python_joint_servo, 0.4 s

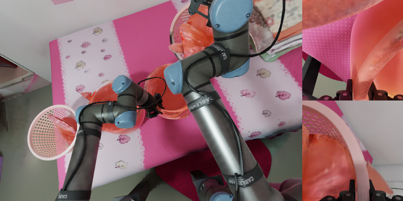R joints -79 -100 -71 -51 59 -51, 739 -378 580, 74 -36 -56, 38 -47 80, 19. L joints -99 -102 -92 -85 64 -61, 487 -80 244, -19 -40 -90, 82 -57 8, 25. Camera 286 -77 988, 34 5 -94, -21 -97 -12
right.servo_j([-1.377, -1.746, -1.240, -0.895, 1.036, -0.898])
right.gripper.move(0.019)
left.servo_j([-1.731, -1.786, -1.601, -1.488, 1.117, -1.069])
left.gripper.move(0.025)

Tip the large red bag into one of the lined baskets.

right.servo_j([-1.322, -1.695, -1.349, -0.742, 0.970, -0.950])
right.gripper.move(0.000)
